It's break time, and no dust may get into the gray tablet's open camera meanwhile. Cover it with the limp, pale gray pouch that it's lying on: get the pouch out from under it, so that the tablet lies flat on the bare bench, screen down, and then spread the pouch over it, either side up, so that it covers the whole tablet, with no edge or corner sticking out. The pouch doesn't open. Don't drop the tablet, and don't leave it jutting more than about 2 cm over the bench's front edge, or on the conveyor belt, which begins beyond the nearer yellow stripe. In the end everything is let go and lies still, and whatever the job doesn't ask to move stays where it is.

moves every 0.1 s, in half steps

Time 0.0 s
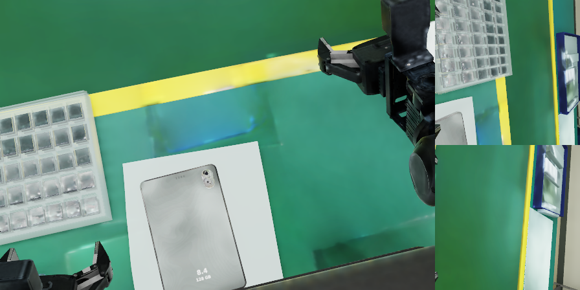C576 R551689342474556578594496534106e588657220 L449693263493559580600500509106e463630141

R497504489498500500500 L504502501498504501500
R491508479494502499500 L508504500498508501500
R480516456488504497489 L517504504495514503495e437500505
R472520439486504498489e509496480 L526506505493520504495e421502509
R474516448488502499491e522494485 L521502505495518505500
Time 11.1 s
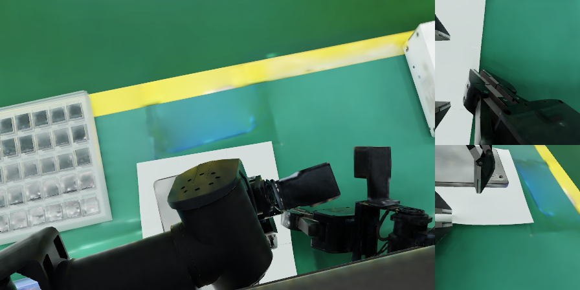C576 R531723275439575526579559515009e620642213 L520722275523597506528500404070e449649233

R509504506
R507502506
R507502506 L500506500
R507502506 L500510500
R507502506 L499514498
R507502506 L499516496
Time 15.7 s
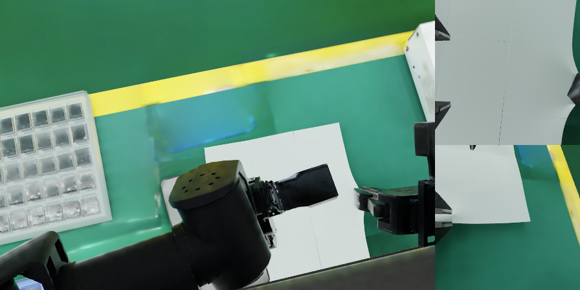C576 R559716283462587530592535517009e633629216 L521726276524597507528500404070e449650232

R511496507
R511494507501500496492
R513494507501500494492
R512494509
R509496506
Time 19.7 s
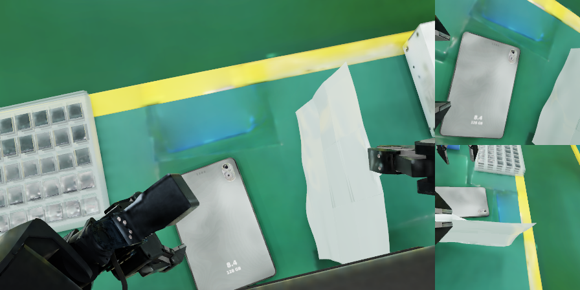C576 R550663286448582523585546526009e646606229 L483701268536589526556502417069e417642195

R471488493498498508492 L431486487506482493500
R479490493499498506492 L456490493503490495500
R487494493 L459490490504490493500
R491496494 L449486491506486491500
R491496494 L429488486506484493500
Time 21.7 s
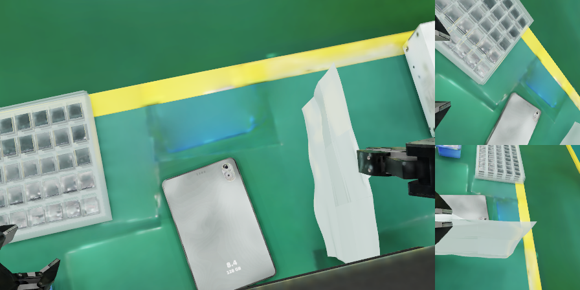C576 R547661285446581522583549526009e646607230 L441695260535580549581501441069e414620156

L490494499
L494494500503498497500
L498496501
L501496502
L503494503
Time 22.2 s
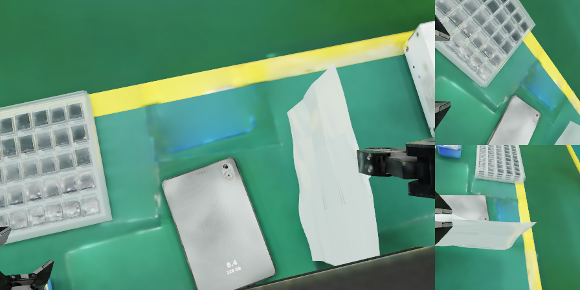C576 R547661285446581522583549526009e646607230 L439695259535579550582500443069e415619155

L503494503
L503494503
L503496503
L504498501
hold
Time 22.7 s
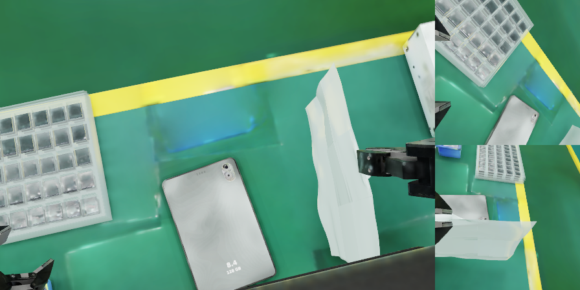C576 R547661285446581522583549526009e646607230 L439694260535579550582500443069e415619155

hold
hold
hold
hold
hold
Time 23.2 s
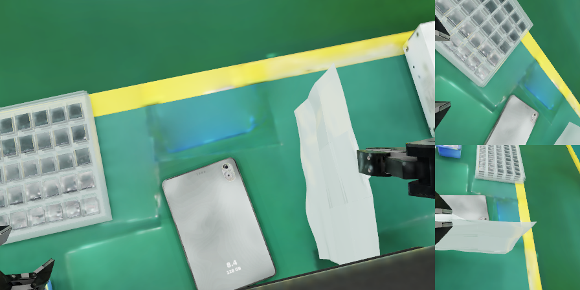C576 R547661285446581522583549526009e646607230 L439694260535579550582500443069e415619155

hold
hold
hold
hold
hold
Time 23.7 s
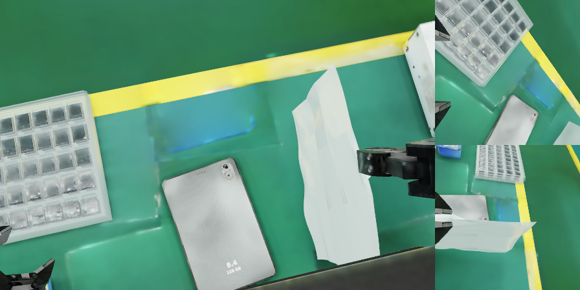C576 R547661285446581522583549526009e646607230 L439694260536579550582500443069e415619155

hold
hold
hold
hold
hold
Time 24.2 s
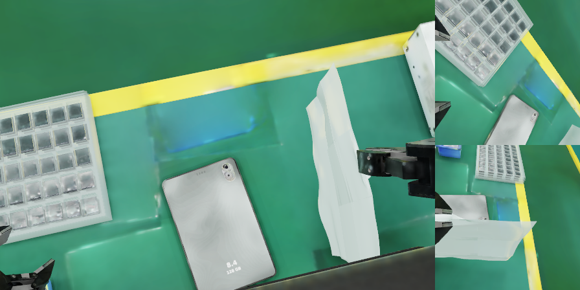C576 R547661285446581522583549526009e646607230 L439694260536579550582500443069e415619155

hold
hold
hold
hold
hold
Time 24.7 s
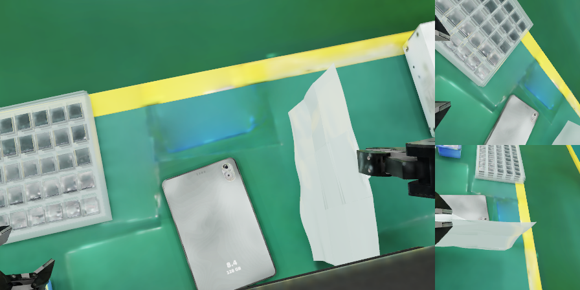C576 R547661285446581522583549526009e646607230 L439694260536579550582500443069e415619155

hold
hold
hold
hold
hold
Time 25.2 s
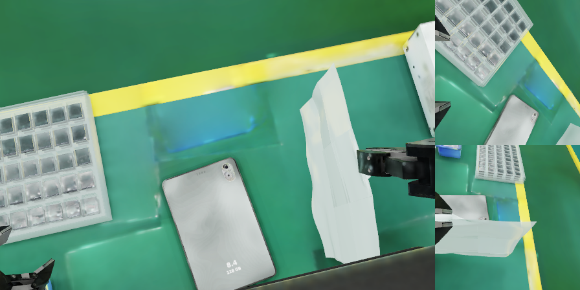C576 R547661285446581522583549526009e646607230 L439694260536579550582500443069e415619155

hold
hold
hold
hold
hold
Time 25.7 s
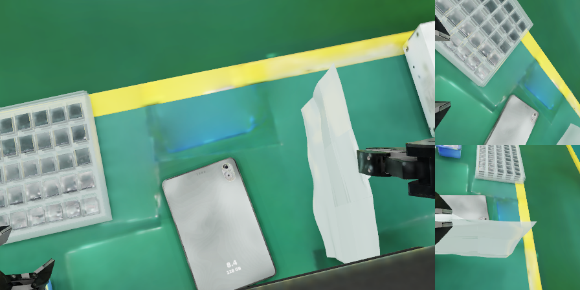C576 R547661285446581522583549526009e646607231 L439694260536579550582500443069e415619155

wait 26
R488500497
R477500492500500502492
R456500485499496504492
R439500480499496506492
R451498483499496504492
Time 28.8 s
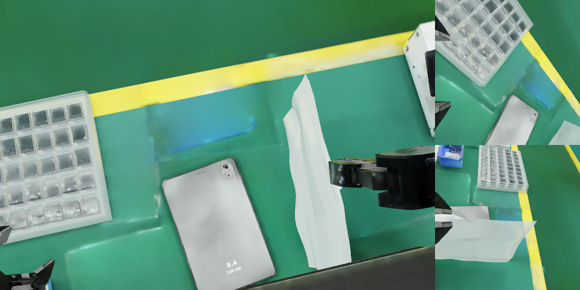C576 R538662281443579520581552525009e645606237 L439694260536579550582500443069e415619155

R451496483501496504492e481538524
R438496484500498506492e466576510
R425492479499496510492
R449490491502496509492
R451494491500498508492
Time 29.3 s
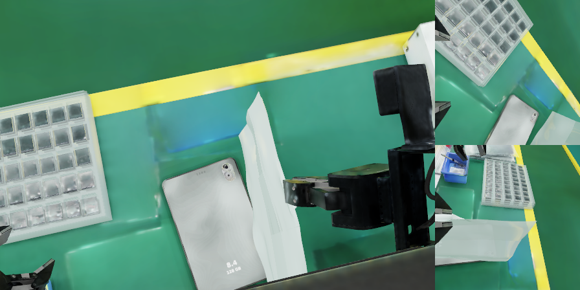C576 R524662275438577517578557527009e637621241 L439694260536579550582500443069e415619155

R442500485499500506492
R427496477498498510492
R452494488500498506492
R452496488500498506492
R440500483499498506492
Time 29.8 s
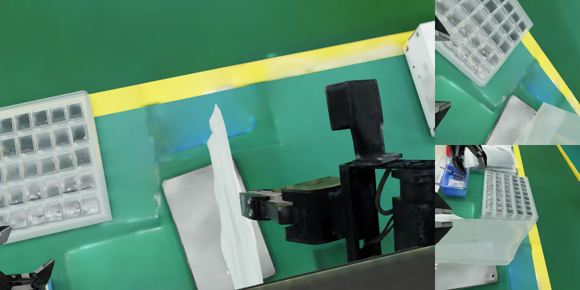C576 R510662271434574515575561527009e626635241 L439694260536579550582500443069e415619155

R428500473496496507492
R452498486499498506492
R454498486499498506492
R442500483499498506492
R428498475498498508492e431546487
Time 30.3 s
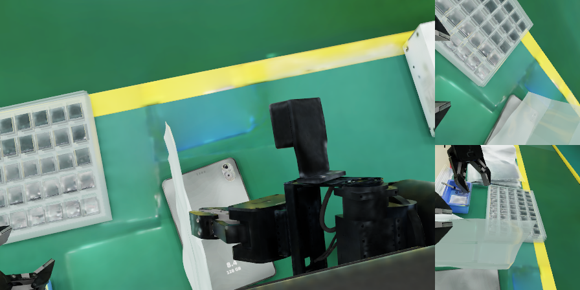C576 R496662265430570512571565528009e613646240 L439694260536579550582500443069e415619155

R454498486499498506492e453530488
R453500484499498506492
R443506481499498506492
R440504476496496507492
R453514484
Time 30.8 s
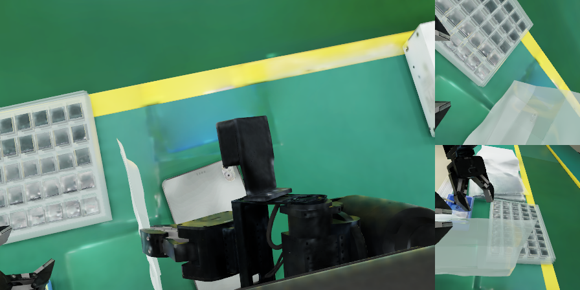C576 R483663260426567509566570528009e601652237 L439694260536579550582500443069e415619155

R462526488499500504492
R494536499500500498492
R526546511502500490492
R550546523506500485492
R560544530506500483492
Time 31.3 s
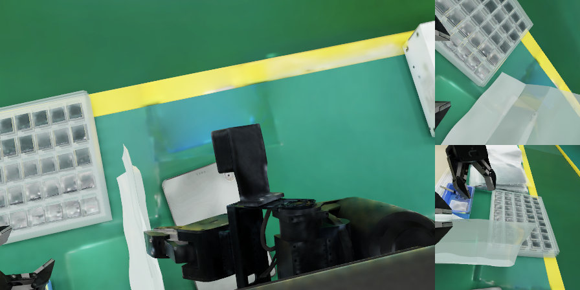C576 R485672261429570510569566530009e603651237 L439694260536579550582500443069e415619155

R555536526506502485492
R555534526508502485492
R559538527508500484492
R562542530509500480492
R538526520505500487492e516490500
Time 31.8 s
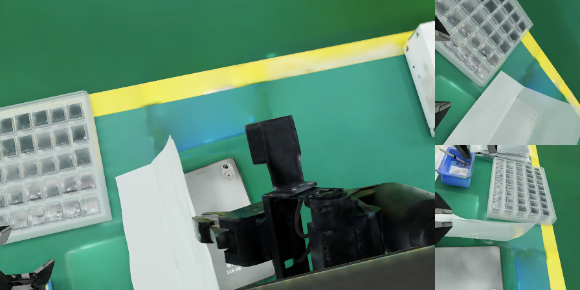C576 R499680267439578514577554534009e612647239 L439694260536579550582500443069e415619155

R538528522505502487492
R547540525508502484492
R559550527510502478492
R537532516505500487492
R535534517505500487492
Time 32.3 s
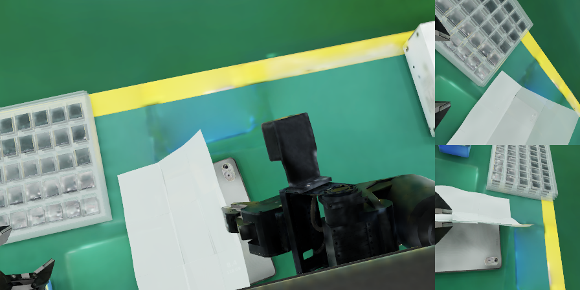C576 R508688271449584519583542536009e616644239 L439694260536579550582500443069e415619155

R544546522509500480492
R550554523510502476492
R546554520510500478492
R546558520508500477492
R541552519507500479492
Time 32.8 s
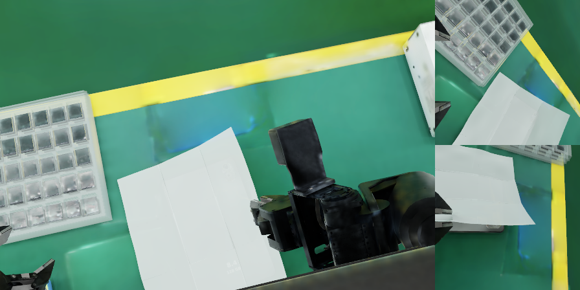C576 R519702276466590526590523538009e617643240 L439694260536579550582500443069e415619155

R536554520510500478492
R533556517510500478492
R522544510506500485492
R518536509505500489492
R518534511505500489492
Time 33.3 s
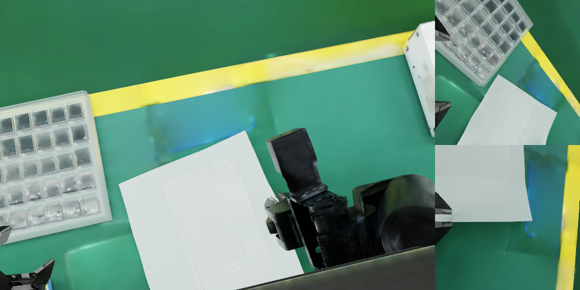C576 R526713279480593532592507539009e615645240 L439694260536579550582500443069e415619155

R514532510504500491492e488510491
R510524509504500493492e490508491
R509520504
R511518505501502496492
R511516505
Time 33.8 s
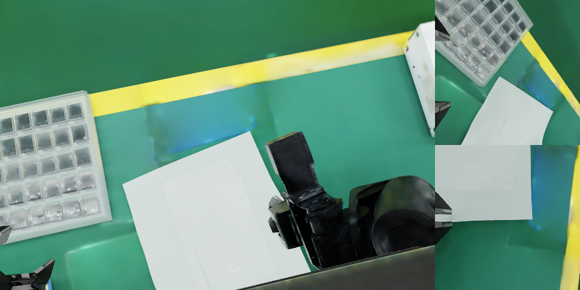C576 R528719280484593534592502539009e613646239 L439694260536579550582500443069e415619155

R509516504501500496492
R507514504
R505510503
R507508506
R505506505
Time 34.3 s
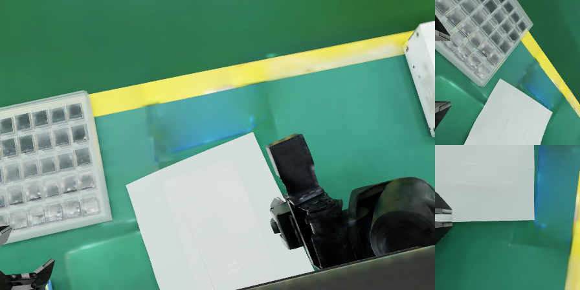C576 R529721280485593533592501540009e613646239 L439694260536579550582500443069e415619155

R505504505
R503502505
R503500505
R503500505
R503500505
R503500505
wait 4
R500500500500500500519
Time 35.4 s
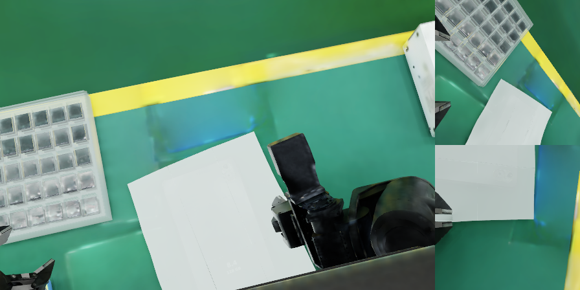C576 R530722281485593534592500539010e613646239 L439694260536579550582500443069e415619155

R500500500500500500519
R500500500500500500515
hold
hold
hold
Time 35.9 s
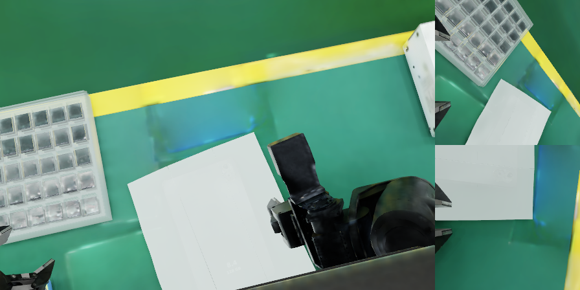C576 R530722281485593534592500539026e613646239 L439694260536579550582500443069e415619155

hold
R502488500
R502478500
R509454504502502500512
R518436509504502501512
R540430521510504502520
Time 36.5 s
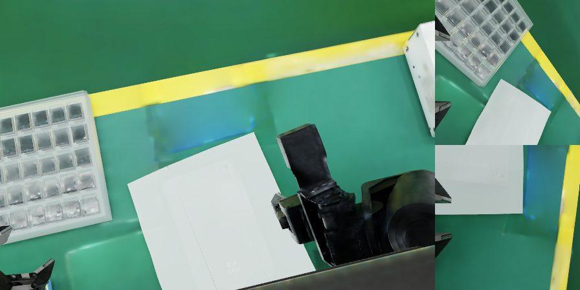C576 R533711283485592536593500538038e618642239 L439694260536579550582500443069e415619155

R557434529513508505514
R569440530513510505519
R569444528514508503513
R553460520510506501512
R537476509506504501506e528470487
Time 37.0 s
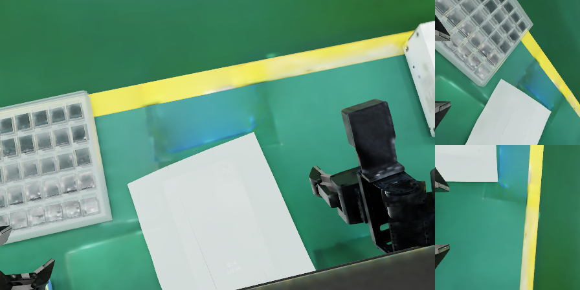C576 R547698291485587548595500531062e632630238 L439694260536579550582500443069e415619155

R516490500e511488488
R507498498
R499500496
hold
hold
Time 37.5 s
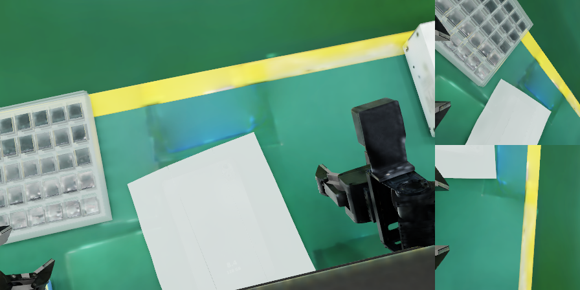C576 R549697291485586548595500531063e633629237 L439694260536579550582500443069e415619155

hold
hold
hold
hold
hold
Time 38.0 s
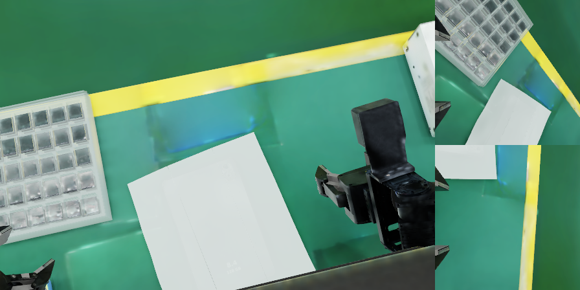C576 R548697291484586548595500531063e633629237 L439694260536579550582500443069e415619155

hold
hold
hold
hold
hold
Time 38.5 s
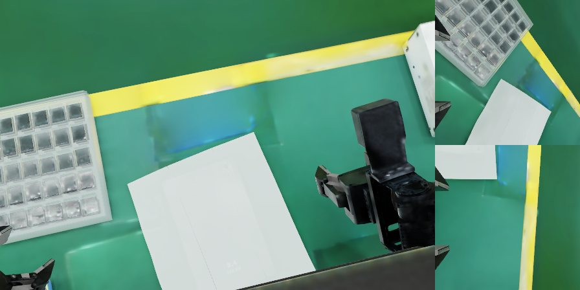C576 R548697291484586548595500531063e633629237 L439694260536579550582500443069e415619155

done
